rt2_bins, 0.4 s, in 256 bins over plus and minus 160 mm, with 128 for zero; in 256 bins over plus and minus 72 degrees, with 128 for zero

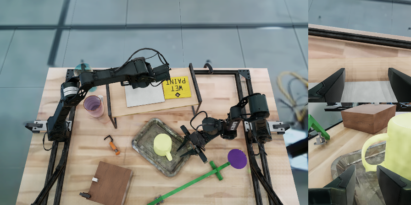R -84 -101 60, -49 83 -27, 87 48 -10, 24. L 241 75 181, 61 11 -79, 18 -98 0, 49. Camera -312 4 1072, 43 1 -91, 1 -100 -1

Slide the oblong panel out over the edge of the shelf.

0 128 128 128 128 128 128 174 134 129 116 128 128 128 97
